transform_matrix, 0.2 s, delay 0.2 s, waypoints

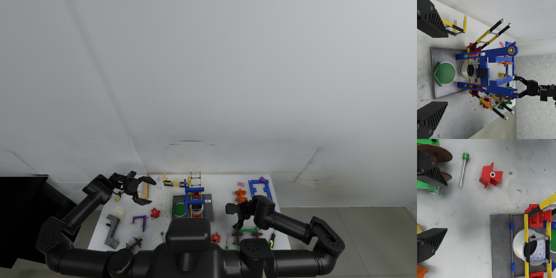R 266 -245 90, 0 26 -97, 100 1 0, 76. L 383 224 216, -3 -82 -57, -100 4 0, 107. Camera -91 -56 1232, 67 -3 -74, -2 -100 2
right matrix: -0.009 1.000 -0.004 0.266 0.966 0.010 0.259 -0.245 0.259 -0.001 -0.966 0.090; gripper: 0.076
left matrix: -0.023 -0.999 -0.034 0.383 -0.574 0.041 -0.818 0.224 0.819 0.001 -0.574 0.216; gripper: 0.107

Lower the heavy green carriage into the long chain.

right matrix: 0.006 1.000 -0.005 0.237 0.992 -0.005 0.124 -0.289 0.124 -0.006 -0.992 0.089
left matrix: -0.021 -0.999 -0.037 0.384 -0.575 0.042 -0.817 0.224 0.818 0.004 -0.576 0.216; gripper: 0.106
